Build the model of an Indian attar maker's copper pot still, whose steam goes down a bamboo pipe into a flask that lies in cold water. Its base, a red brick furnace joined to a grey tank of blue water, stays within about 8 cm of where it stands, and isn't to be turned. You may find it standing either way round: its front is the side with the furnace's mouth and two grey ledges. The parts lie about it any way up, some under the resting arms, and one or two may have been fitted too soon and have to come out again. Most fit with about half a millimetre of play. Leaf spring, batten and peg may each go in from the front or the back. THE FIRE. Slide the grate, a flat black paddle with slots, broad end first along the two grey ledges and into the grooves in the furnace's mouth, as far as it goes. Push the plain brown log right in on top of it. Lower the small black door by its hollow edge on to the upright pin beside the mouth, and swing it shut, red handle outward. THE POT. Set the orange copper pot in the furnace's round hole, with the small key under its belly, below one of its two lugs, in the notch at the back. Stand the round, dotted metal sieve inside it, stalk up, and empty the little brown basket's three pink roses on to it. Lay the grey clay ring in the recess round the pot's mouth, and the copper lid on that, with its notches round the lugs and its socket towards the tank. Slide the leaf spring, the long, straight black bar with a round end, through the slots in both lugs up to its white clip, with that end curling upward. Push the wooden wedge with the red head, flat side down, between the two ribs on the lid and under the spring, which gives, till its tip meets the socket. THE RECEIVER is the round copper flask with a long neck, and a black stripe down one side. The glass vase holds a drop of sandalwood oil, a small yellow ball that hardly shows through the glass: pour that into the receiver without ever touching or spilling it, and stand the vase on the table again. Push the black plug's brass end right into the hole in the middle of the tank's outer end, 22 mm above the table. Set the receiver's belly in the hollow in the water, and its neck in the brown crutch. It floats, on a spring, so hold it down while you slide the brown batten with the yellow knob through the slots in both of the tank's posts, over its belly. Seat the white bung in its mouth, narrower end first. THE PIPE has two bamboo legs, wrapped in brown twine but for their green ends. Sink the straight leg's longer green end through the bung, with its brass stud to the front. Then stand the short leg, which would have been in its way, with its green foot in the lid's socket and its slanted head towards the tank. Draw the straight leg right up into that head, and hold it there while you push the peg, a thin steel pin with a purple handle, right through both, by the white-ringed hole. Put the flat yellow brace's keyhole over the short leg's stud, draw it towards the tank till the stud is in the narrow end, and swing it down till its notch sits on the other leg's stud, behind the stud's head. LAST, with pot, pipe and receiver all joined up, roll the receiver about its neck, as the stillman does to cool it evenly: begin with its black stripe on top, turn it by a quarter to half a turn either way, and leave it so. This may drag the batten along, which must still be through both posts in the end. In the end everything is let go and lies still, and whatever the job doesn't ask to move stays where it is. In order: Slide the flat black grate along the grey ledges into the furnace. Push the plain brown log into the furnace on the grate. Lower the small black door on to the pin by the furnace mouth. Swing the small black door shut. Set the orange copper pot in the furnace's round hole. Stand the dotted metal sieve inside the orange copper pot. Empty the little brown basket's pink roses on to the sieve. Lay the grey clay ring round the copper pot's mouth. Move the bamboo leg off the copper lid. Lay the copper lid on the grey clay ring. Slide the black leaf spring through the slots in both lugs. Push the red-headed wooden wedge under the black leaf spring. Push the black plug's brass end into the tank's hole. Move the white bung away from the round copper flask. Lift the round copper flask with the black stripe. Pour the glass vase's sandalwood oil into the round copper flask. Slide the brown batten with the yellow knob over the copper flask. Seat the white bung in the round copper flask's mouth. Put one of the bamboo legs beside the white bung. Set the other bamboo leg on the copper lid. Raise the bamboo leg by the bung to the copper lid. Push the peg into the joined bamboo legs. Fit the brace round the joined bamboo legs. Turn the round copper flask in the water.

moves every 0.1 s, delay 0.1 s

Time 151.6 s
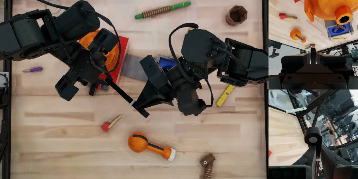C588 R504648245421526445449422536007 L487667261560567456563494577011

R501502500500500500495
R501500500500500500495
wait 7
L500500500500501500514
L501499500500501500511
L501500500500500500509
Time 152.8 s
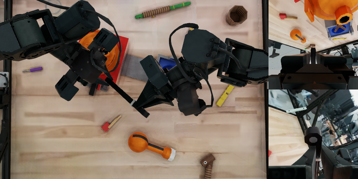C588 R504648245421526445450422536007 L487666261559567456563494577017

hold
hold
hold
L497497502
L495494504
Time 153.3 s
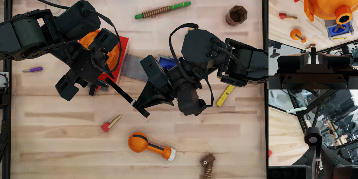C588 R504648246421526445449422536007 L487666261559567456564494577021

L491490507
L488487509
L489487509
L491490506
L495494503
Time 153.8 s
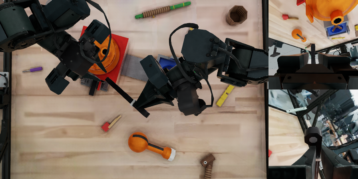C588 R504648246421526445449422536007 L482661264559567456563495577021

L497496502
L499498501
hold
hold
hold
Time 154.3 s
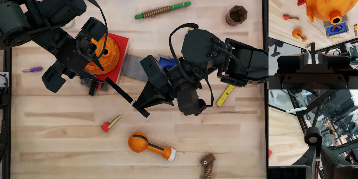C588 R504648246421526445450422536007 L481660265559567456563495577021

R499498504497502498494 L496497502501498501500
R498496508494503496495 L491494503503496502500
R496492520486508492495 L479501506508489504500
R494489529479512488495 L469509507513483506500
R492486541471516484495 L460516509517477507500
R491483548466518482495 L455518511520474506500
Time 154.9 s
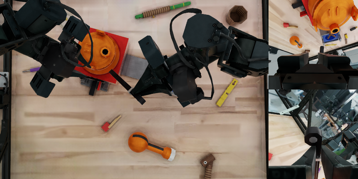C588 R502644255417524450447439559007 L471661267561576476550487585021

R492485551463519482494 L460517511517476502500
R493486551462520483494 L467514510514480500500
R492490551461520485495 L476510507509486498500
R491492552460520485495 L482507505507490498500
R489498553460520487495 L489505504504494499500
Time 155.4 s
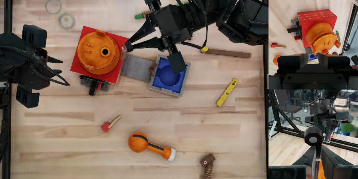C588 R498637281409523465465505594007 L454667271560579516521465591021

R487502554460521488494 L494503502502497499500
R484511554460520491494 L498501501
R482517555460519493494
R483527554463516497495
R485532553465515500494
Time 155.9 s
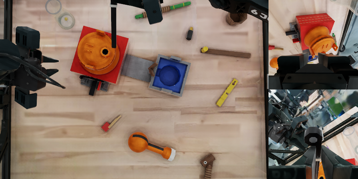C588 R490643308404522482502569573007 L452668271560577521517462591021

R489539550467513503494
R492543546467511505494
R499547539470508507494
R504547532473506508494
R506542519479503507494
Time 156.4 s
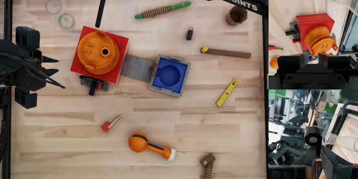C588 R486664330401509493507597524007 L452668271560577521517462591021

R507535511482501505494
R505526502488499504494
R504520497492499503494
R501513494497499501494
R500507494
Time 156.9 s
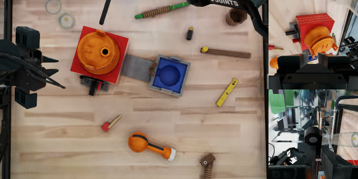C588 R489678333400500494500600501007 L452668271560577521517462591021

R499503497
R500502500
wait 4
R500501499499499500494
R501501499
R500501497
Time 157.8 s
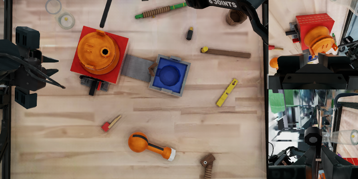C588 R489679332400500493500600500007 L452668271560577521516462591021

R499501495
R498500492
R497500491
R497500491
R497500491
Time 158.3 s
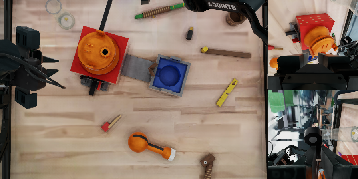C588 R488679329400500493500600500007 L452668271560577521516462591021

R498500491
R499501493
R499501496
hold
hold
